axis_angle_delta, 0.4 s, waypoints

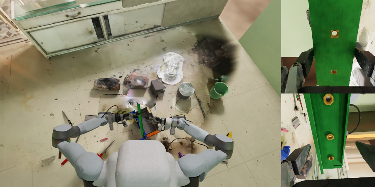R 358 -41 304, 14 99 1, 0 -1 100, 85. L 391 7 300, 13 -99 0, -1 0 -100, 70. Camera 46 15 1509, 41 -2 -91, 0 -100 2

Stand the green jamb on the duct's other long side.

right position: -0.5 -2.4 -0.2; rotation: -0.74 0.56 0.36 0.5; gripper: 8.6
left position: 0.0 0.0 0.0; rotation: -0.81 -0.29 -0.51 0.2; gripper: 3.0
